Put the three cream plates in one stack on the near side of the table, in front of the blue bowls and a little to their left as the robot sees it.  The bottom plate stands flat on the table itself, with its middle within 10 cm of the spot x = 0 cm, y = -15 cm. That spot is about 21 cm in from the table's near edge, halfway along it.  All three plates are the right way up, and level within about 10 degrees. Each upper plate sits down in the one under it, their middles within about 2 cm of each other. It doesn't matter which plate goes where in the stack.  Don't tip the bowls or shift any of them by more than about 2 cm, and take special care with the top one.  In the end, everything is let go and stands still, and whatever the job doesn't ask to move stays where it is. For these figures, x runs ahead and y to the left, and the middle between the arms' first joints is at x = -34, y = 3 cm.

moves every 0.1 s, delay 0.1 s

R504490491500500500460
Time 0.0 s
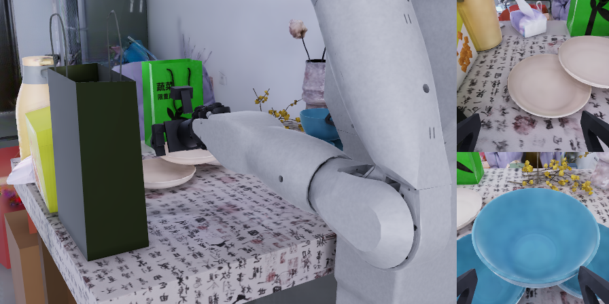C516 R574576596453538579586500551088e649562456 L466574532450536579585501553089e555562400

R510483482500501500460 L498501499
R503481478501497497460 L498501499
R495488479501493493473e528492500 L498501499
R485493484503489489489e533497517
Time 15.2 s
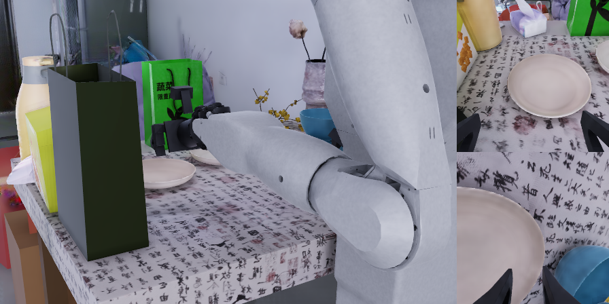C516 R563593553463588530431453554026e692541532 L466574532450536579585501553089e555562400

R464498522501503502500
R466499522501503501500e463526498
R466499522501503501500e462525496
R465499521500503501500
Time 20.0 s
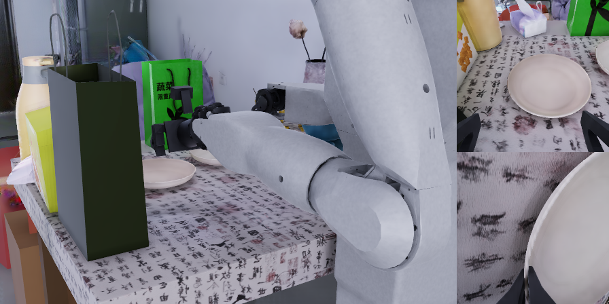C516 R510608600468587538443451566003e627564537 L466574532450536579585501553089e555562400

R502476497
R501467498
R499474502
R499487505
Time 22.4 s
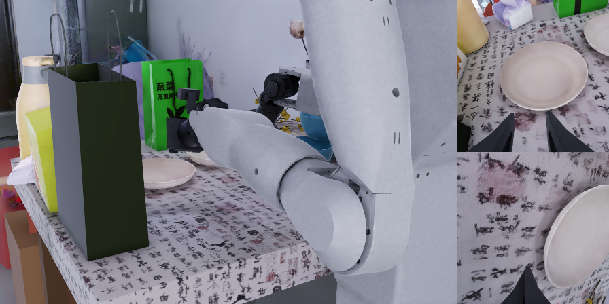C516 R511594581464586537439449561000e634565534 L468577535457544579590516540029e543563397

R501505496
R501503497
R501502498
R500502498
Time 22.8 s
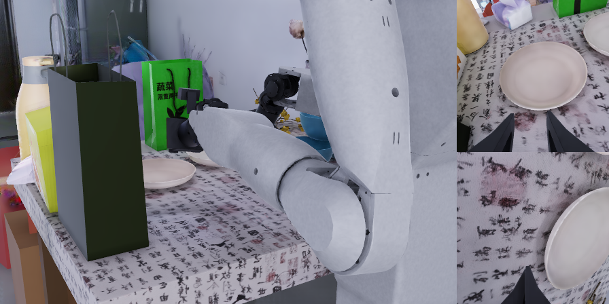C516 R511595580464586536439449561000e634565534 L468577535457544579590516540029e542563397

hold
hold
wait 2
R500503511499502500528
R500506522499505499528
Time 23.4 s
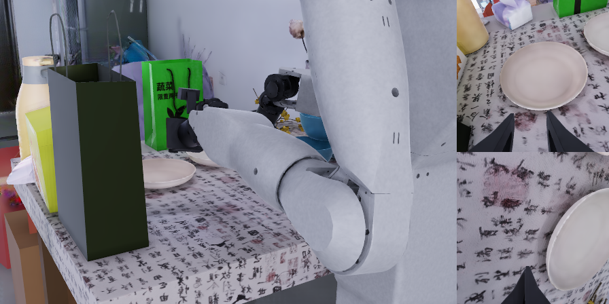C516 R512596580465586536439450561003e634565534 L468577535457544579590516540029e542563397

R499509529499507499521
R495508529499506500505
R492509522500503500500
R492512515
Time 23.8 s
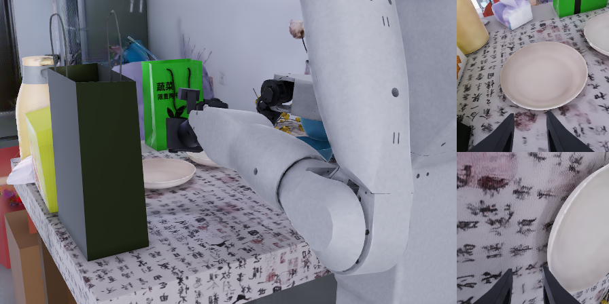C516 R512601589469588536443452567026e631565535 L468577535457544579590516540029e542563397

R492515511e488502495
R492516509e488502494
R492513506
R494510504
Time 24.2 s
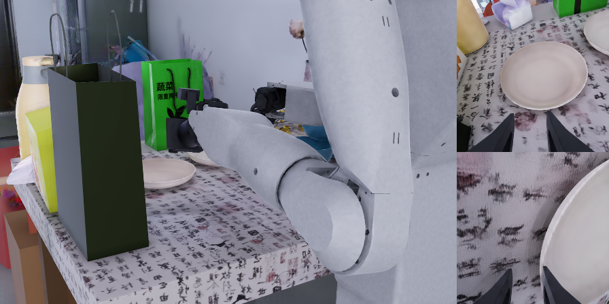C516 R509606594469587537443451567026e627565534 L468577535457544579590516540029e542563397

R499507503499501500473
R501504502499501500473
R500500502500500500486
R500499502
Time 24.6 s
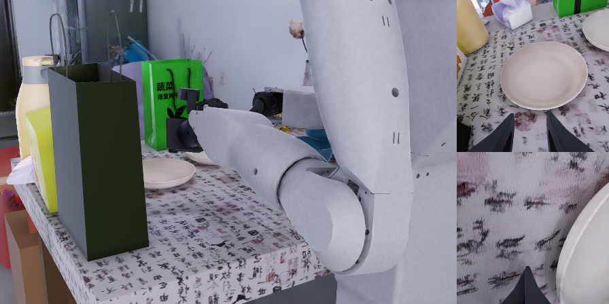C516 R508609594469588537443452567000e625565533 L468577535457544579590516540029e542563397

R499498502
R500498502
R500491502
R500485501
R500475499
R501468499
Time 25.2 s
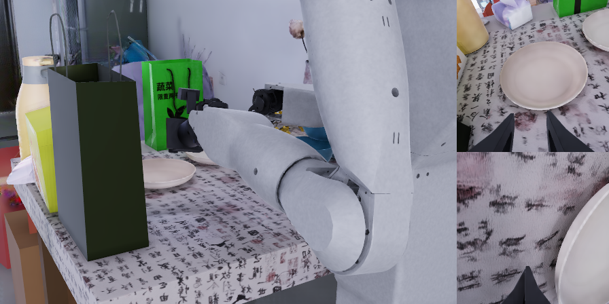C516 R508607593469588535443453568000e625565534 L468577535457544579590516540029e542563397

R501477501
R500491502
hold
R502501501
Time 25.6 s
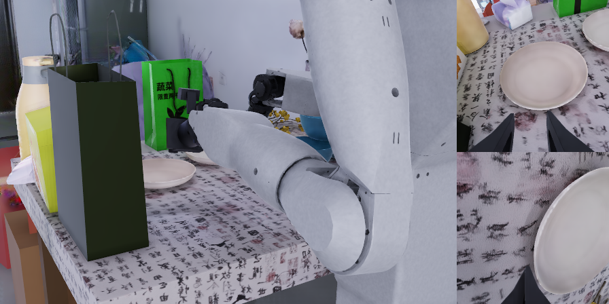C516 R507598593468587536443452567000e625564536 L468577535457544579590516540029e542563397

hold
hold
hold
hold
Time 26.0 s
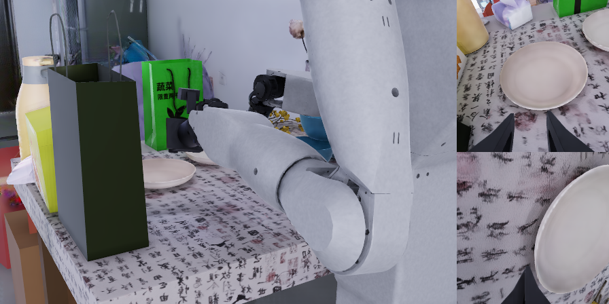C516 R508598594468588536443452567000e626564536 L468577535457544579590516540029e542563397

hold
R502499505501500500530
R503498510501499500530
R502501511501499500523
R501504512500500500505
R497510509
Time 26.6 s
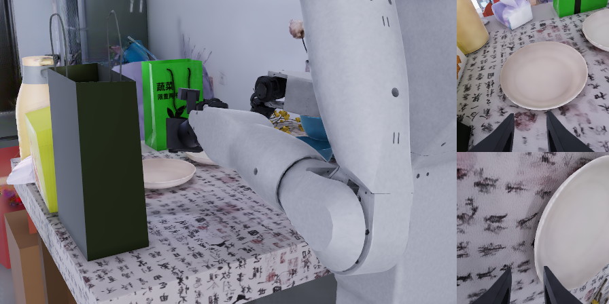C516 R509600596469588537443452566028e626564537 L467577535457544579590516540029e542563397

R493514509
R492516508
R491514505
R492509504
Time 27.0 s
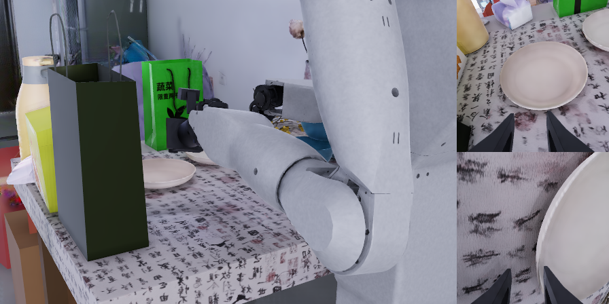C516 R509606600470588537443452567028e625564537 L467577535457544579590516540029e542563397

R493506504
R495502503500500501471
R497499501500500501471
R498498500500499500485
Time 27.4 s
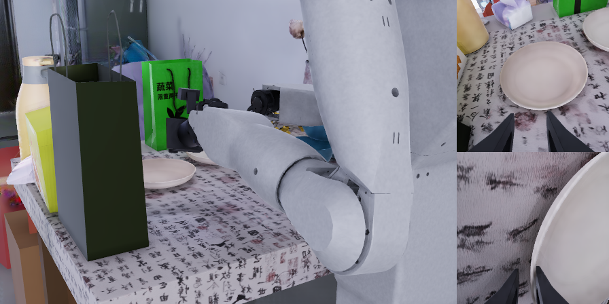C516 R507609602469587538443451566009e623564536 L468577535457544579590516540029e542563397

hold
hold
hold
R499494499
R499486499
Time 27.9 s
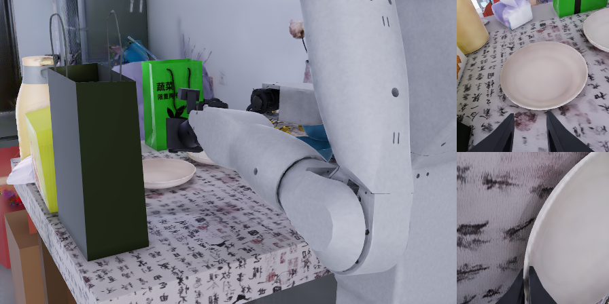C516 R507608602469587538443451566003e622564537 L468577535457544579590516540029e542563397

R500476498
R497466497
R498474502
R498487505
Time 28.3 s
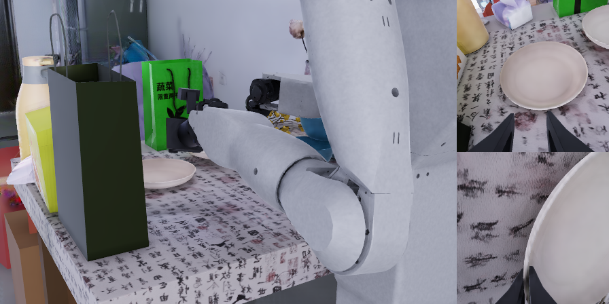C516 R506601598469588535442453567003e623563538 L468577535457544579590516540029e542563397

R500496503
R500498503
R500498502
R500498501
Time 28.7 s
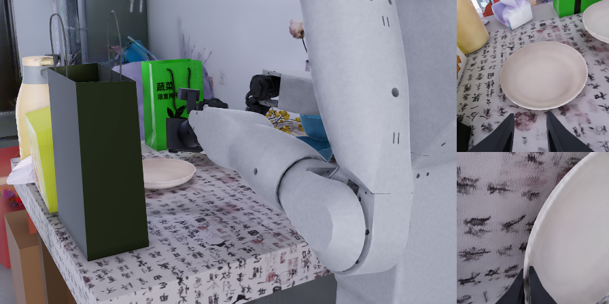C516 R506600599469588536442453566004e623563539 L467577535457544579590516540029e542563396

R499498501
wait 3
R503498486500499501496 L500502501497502502500
R506498472500497500496 L501504503494505503500
R508499463499496500496 L500504504493506504500
R509506459498496499496 L500502506494506504500
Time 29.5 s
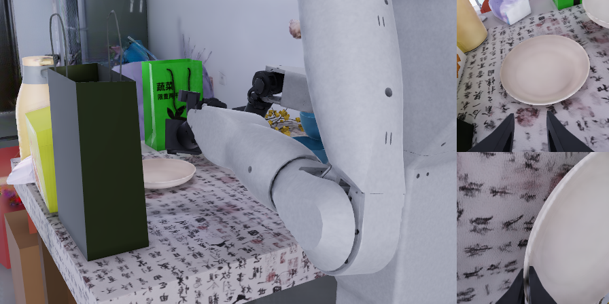C516 R506596595467587537442450564004e626564537 L467579534458548577591521536029e538563395

R510504461499496499496 L501502505493506504500
R510501463499496499496 L501503505493506504500
R512501464499496499496 L500503505493506505500
R513500465500496500496 L499503505493506505500
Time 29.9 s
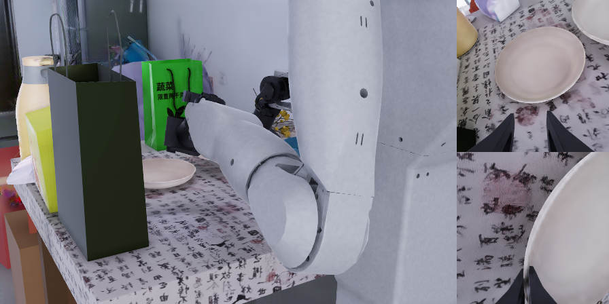C516 R510597578466588533438452562004e632565532 L468580536462553575592529526029e529563395

R515501466500497500496 L500503505493506504500
R515502464499497499496 L499503505494506504500
R517504463498496499496 L500503506494506504500
R517502465499496499496 L500503505493506504500
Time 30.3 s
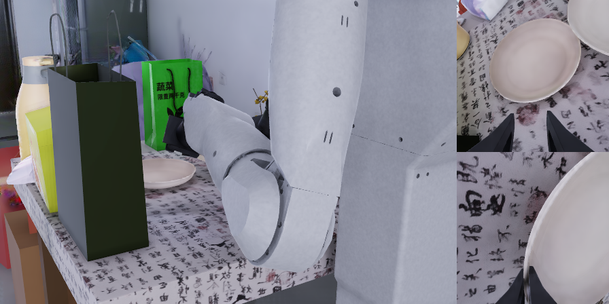C516 R515596566464588532435452559004e640566528 L469582538465559573592536515029e519562395

R521501468500496499496 L499502505493506505500e480499506
R522501469499496499496e525501480 L498502505493506505500e482499506
R524501470499496500496e527500479 L500503505494505504500
R526504468499496499496 L502504506494506503500
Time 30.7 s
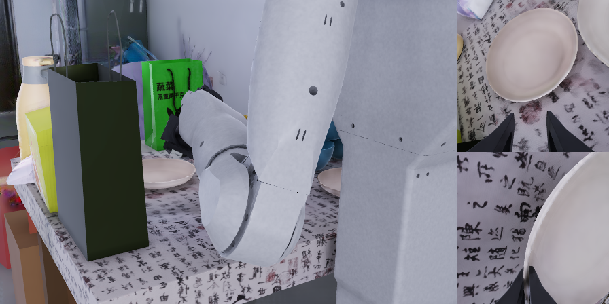C516 R523596554463588531432452555004e649566523 L469584539467564569590543503029e511561396

R528503470499495499496 L499503505493506504500
R531503475499496499496 L497502505493505505500
R532502479499496499496 L497501506494505505500
R533502479499496499496 L500502506494506504500e483498509
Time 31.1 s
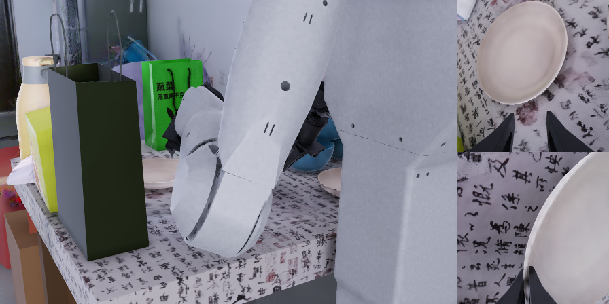C516 R533596543461588528429452552004e661564518 L470587541469569565588547492029e502559398

R535502482500496499496e538486489 L499503505493506504500e485498510
R537503484499496499496e540483490 L499503505493505504500
R538503487499496499496 L500502506494506504500
R539503489499495498496 L497502505493506505500
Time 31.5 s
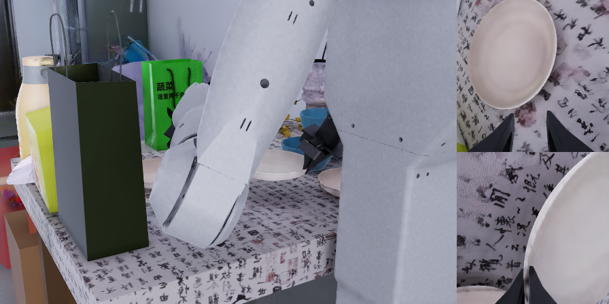C516 R546595537459588525427452548004e675558515 L471589542471574560584550479029e495558402

R540503493499496498496 L496502505493505505500e485497511
R540502497500496499496 L496500506494505505500e492501512
R540502499500496499496 L501502507494505504500
R541504497499495498496 L503503506494506503500
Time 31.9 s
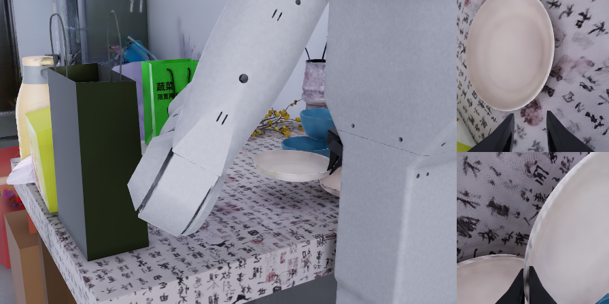C516 R560595536458588524425452544004e691547516 L470591543470578554578553467029e488557405

R540504499499495498496 L500502506494506504500
R540502503499496498496 L499502506494506504500e491500513
R540502505499496498496 L496501506494505505500e494501513
R539503506500495498496 L499502506494505504500
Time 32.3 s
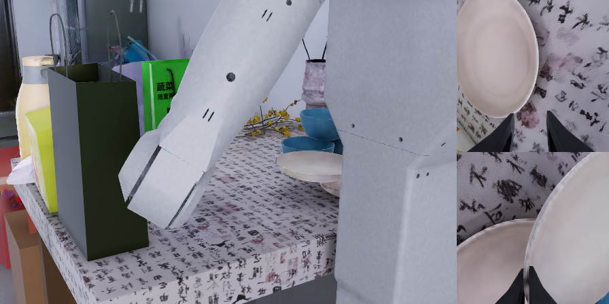C516 R574595538457588521422452541004e704532520 L471593544470582548572553455029e484556410

R540504506499495498496 L502502507494506503500
R538503506499496498496 L500502506494506503500e498502513
R527503503499497498496 L495499505496503504500e510508509
R522504501499497498496 L499500506498502502500
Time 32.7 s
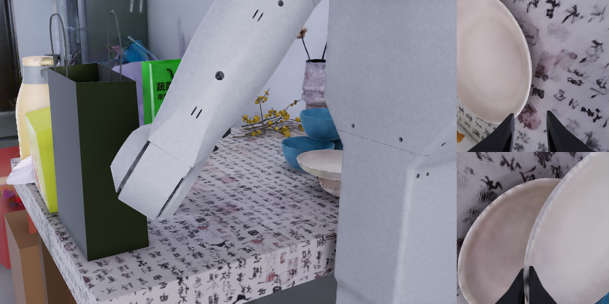C516 R587595542457588519420453537003e714515527 L470594546468585543566552446029e481556414

R518504500 L509504504497504500500
R518503504 L504504502496504501500e511507506
R519505502499498498496 L497500503497502502500e517510506
R513503501 L500499504
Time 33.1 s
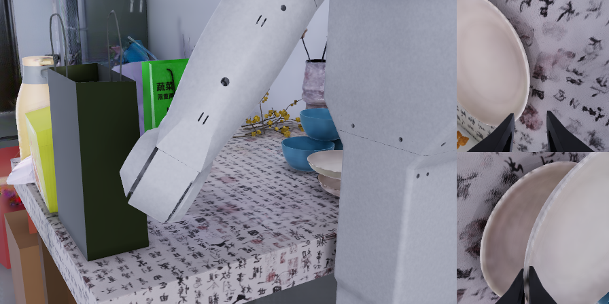C516 R593596543456588518419453535003e717505531 L470595547468586540562551441029e483558417

R510504500 L510504502498503499500
R508505500 L506504501497503500500e517509504
R508507500499499499496 L501502502498503502500e522512505
R507507500 L502500505499502501500
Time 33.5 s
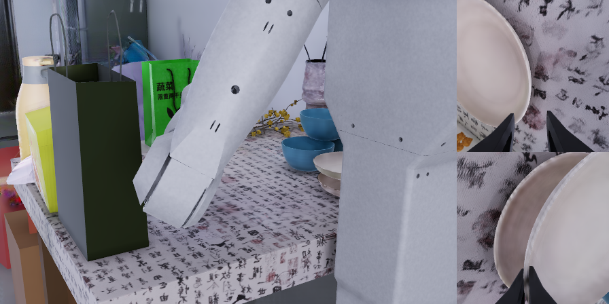C516 R597597544456588517419453534003e718501534 L470595547467586538560550438029e488561419

R507506501500499499496 L510506502497503499500
R506505501 L502503501498502500500e518508505
R504503499 L498499502e518508504
R502502499 L502499503
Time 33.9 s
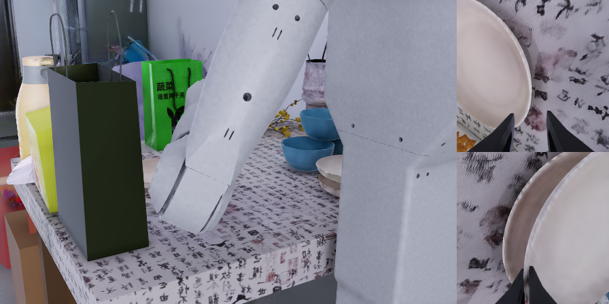C516 R599599544457589517418454533003e718500534 L469595548467587537558550435029e492563420

R502501499 L512505500
R501501499 L503502498
R501501499
hold
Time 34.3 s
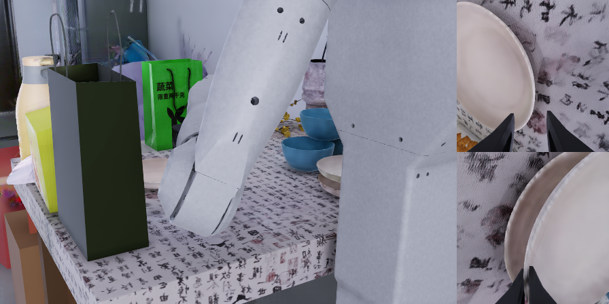C516 R599599544457589517418454533003e718499534 L471596549468587538558549435029e495564421

L502500500
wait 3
R500505501 L496511505
R500510501501499501496 L492522510
R500512501 L491526511e519509513
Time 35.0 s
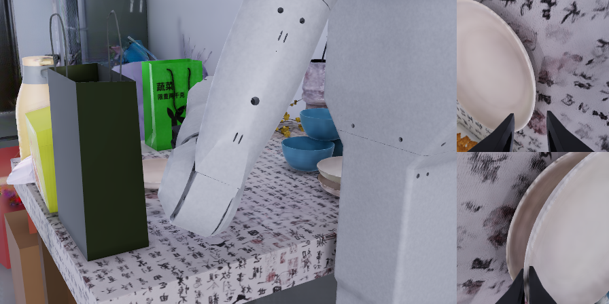C516 R599600544457589516418454533003e718500534 L470599549468587537558549435029e496565422

R500511500 L493522511e521509514
R499508499 L496515510
R497504500 L498511507
R498502500500500501514 L498506503499500500472
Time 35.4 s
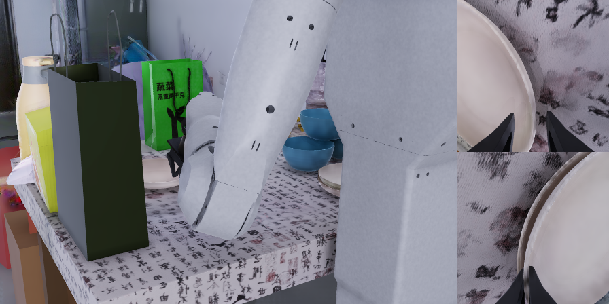C516 R600604545457589516418454532003e718502532 L468607553468587537558549435029e502567426

R499501499500500500508 L498500503500500501472e504502504
R500500499500500500506 L498497503501500501488e504502503
L503500501
hold
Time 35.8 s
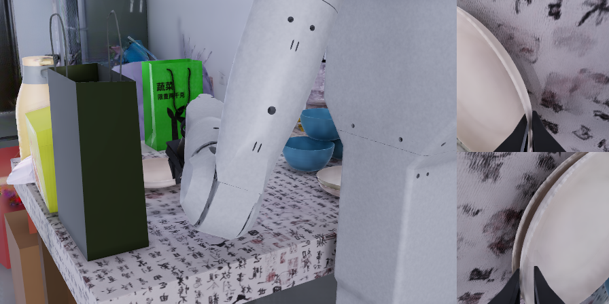C516 R599604545455588517418452532011e718503532 L467607553467587537558549435004e502567427

hold
R502497499500500500508 L500492500
R504494498499500500508 L500484500
R510485496499500499513 L503472500
R514477496500500499510 L503462502
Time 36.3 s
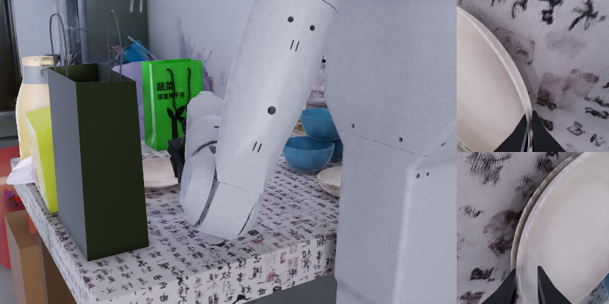C516 R599602544455588516418452533019e718500533 L469605552469588535559547434004e502567427

R511478497501499500506 L499471504e503502506
R508486498 L495484506e510504506
R505490498 L498496503
R503492499 L504501501
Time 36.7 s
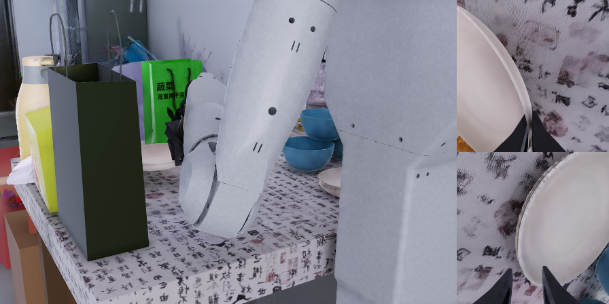C516 R603595543455588516418453532026e718488542 L467595553467587537558549435004e502567428

R502491499
R502492501
R502492501 L498498501e510503504
R502492500 L498498501e511504504
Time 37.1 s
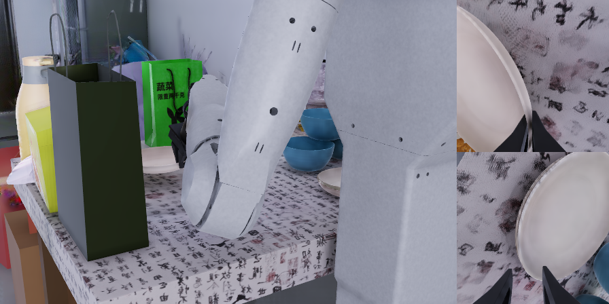C516 R604592542455588516418453533026e718483545 L469597553468587536558549434004e503568427

R502495500 L502500501
R501498501 L503501500
hold
L497499499
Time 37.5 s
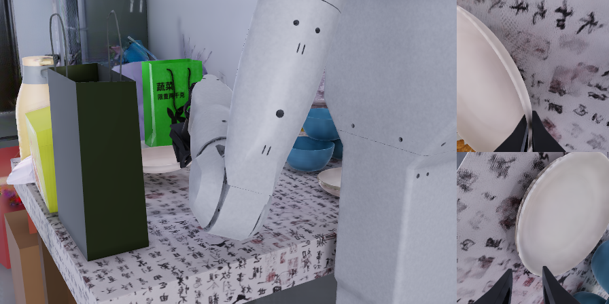C516 R604590542455588516418453532026e717480547 L469597553469588537558548435004e506569428

hold
hold
hold
R509496508500500500518 L509499489500506500498
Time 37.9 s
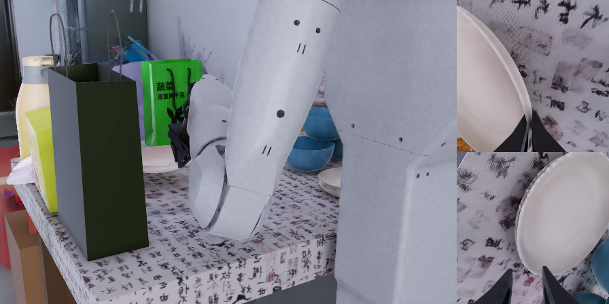C516 R604590542455588516418453532026e716479548 L468597553468587537558549435004e505568427

R518491516500500500518 L519499479500512500498
R527489523501499498510e477437540 L525500471500515500498
R530488526e475435536 L524503468500515500498
R531486529e474434531 L524501471500515500498
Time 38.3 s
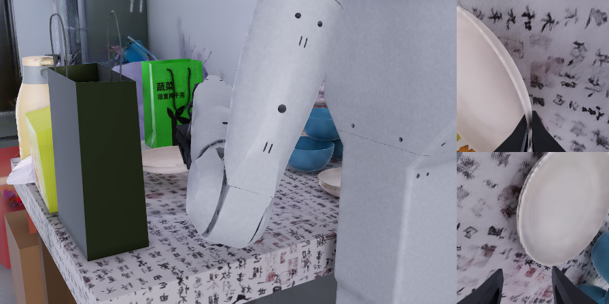C516 R609588545454588515419452534042e712467555 L476596546475587542547549427004e505566417

R530484533e473434525 L525500472500515500498
R531483533e474436519 L525500474501515501498
R532484532e476441513 L527499474501515501498
R522488524e484461506 L528500474500515500498
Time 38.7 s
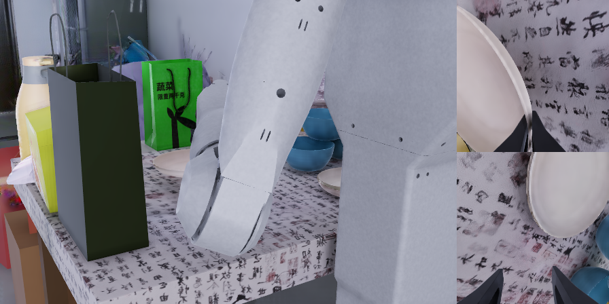C516 R618584554455588515419452534042e705449563 L486595536483586548530551419004e503561402

R510494514e493481502 L529501476500515500498
R501498504 L531500478500515500498
R499500498 L532499480500515500498
R500500497 L533499482501515500498
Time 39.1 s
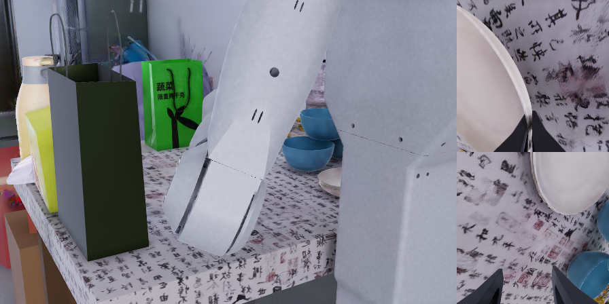C516 R622581560456588518418453532042e701440564 L497595527494586551512551415004e500555391

R500500498 L533499484501515500498
R500500498 L534500486500515500498
L534499490500514500498
L534498494501514500498
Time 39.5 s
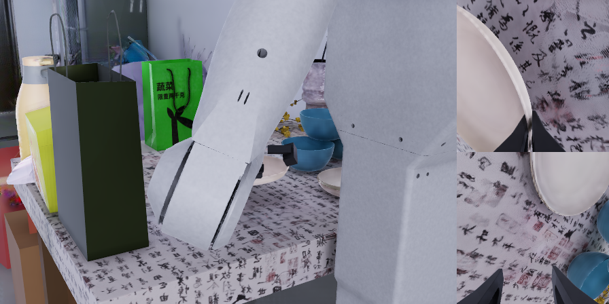C516 R622581560456588517418453532042e701440564 L511596520505586551493551414004e497551385

L534497498502515500498e489497502
L535497501502515500498e490500507
L532496505502515501498
L531496510502514501498
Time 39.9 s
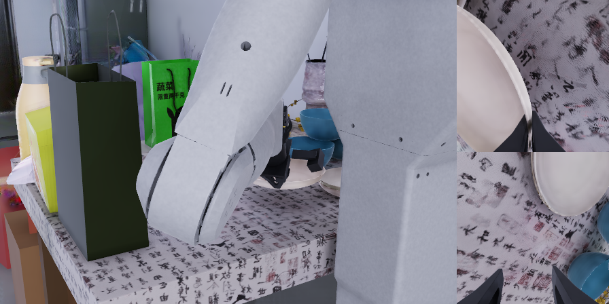C516 R622581560456588517418453532042e701440564 L527596518516586549475552418004e495550386

L531496513502514500498
L532496517502514499498
L531497517501515500498
L529498521502514500498
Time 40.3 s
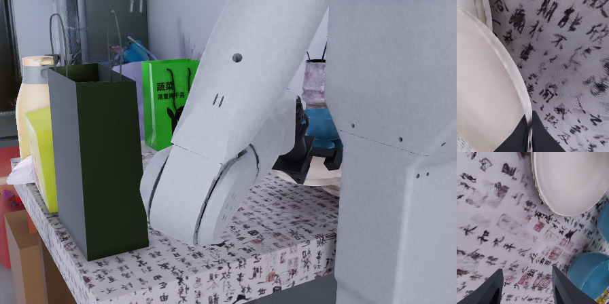C516 R622581560456588517418453532042e701440564 L540595522527585546458553426004e494554393

L527497524502514500498
L527497525502514500498
L524496525502512500498
L516496519501507500498
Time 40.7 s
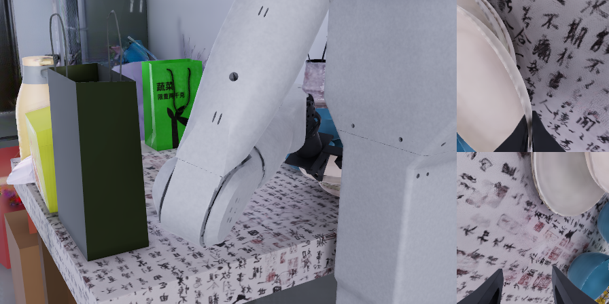C516 R622581560456588517418453532042e701440564 L552596529535585541443553437004e496560405

L513498515501506500498
L515500512501507499498
L514501512501506499498
L511500511500504500498
